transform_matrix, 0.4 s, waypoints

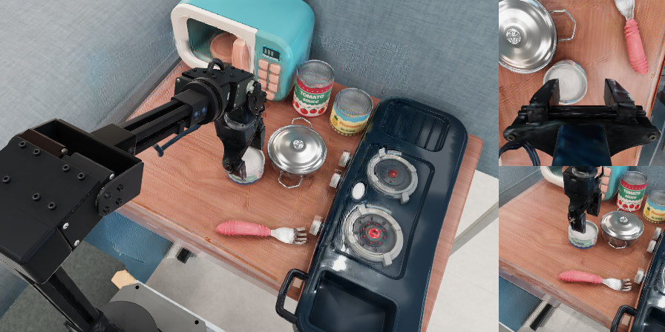R 300 7 88, 5 -5 -100, -100 -9 -4, 49. Camera 22 -170 610, 44 27 -86, 53 -85 0
matrix: 0.086 -0.995 0.046 0.300 -0.995 -0.088 -0.046 0.007 0.050 -0.041 -0.998 0.088; gripper: 0.049

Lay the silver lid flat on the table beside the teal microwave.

matrix: -0.558 -0.830 0.006 0.354 -0.830 0.558 -0.025 -0.021 0.017 -0.019 -1.000 0.091; gripper: 0.036
